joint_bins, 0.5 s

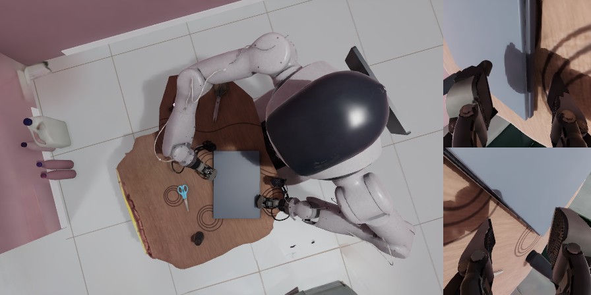R joints -20 -67 -16 -56 -149 16 -51, 367 -27 65, -28 64 -72, -36 62 69, 55. L joints 111 -39 -54 -107 153 -7 -9, 221 208 35, 57 -39 -72, -59 41 -69, 52. Camera 301 -39 1398, -3 -5 -100, -87 50 0

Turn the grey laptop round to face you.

122 120 127 144 127 137 128 113 128 128 128 128 128 128 128 110
